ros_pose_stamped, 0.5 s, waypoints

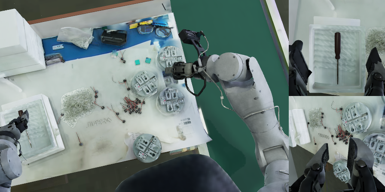R 460 -163 204, 39 58 -71, -7 -76 -65, 29. L 456 371 226, 66 5 -75, 7 -100 0, 90. Camera 203 10 1148, 21 -7 -98, -30 -95 0
right_pose: {position: {x: 0.4595, y: -0.1634, z: 0.2038}, orientation: {x: -0.920, y: 0.100, z: -0.178, w: 0.334}}
right_gripper: {position: 0.0291}
left_pose: {position: {x: 0.4555, y: 0.3712, z: 0.2258}, orientation: {x: -0.935, y: -0.035, z: -0.353, w: 0.013}}
left_gripper: {position: 0.0900}

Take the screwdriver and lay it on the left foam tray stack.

right_pose: {position: {x: 0.4593, y: -0.1632, z: 0.2038}, orientation: {x: -0.921, y: 0.100, z: -0.177, w: 0.333}}
right_gripper: {position: 0.0302}
left_pose: {position: {x: 0.4506, y: 0.3703, z: 0.2273}, orientation: {x: -0.932, y: -0.032, z: -0.360, w: 0.010}}
